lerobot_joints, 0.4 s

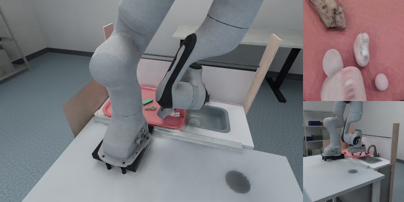R joints -79 31 10 -162 -96 186 3, 194 -122 26, 11 27 -96, 92 -38 0, 75. Camera -404 -233 541, 76 26 -60, 32 -95 0
{"j1.pos": -79.1, "j2.pos": 30.5, "j3.pos": 10.2, "j4.pos": -161.7, "j5.pos": -95.6, "j6.pos": 186.0, "j7.pos": 2.9, "grip.pos": 96}

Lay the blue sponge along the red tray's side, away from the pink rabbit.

{"j1.pos": -79.0, "j2.pos": 29.5, "j3.pos": 10.3, "j4.pos": -162.2, "j5.pos": -95.6, "j6.pos": 185.8, "j7.pos": 3.1, "grip.pos": 96}
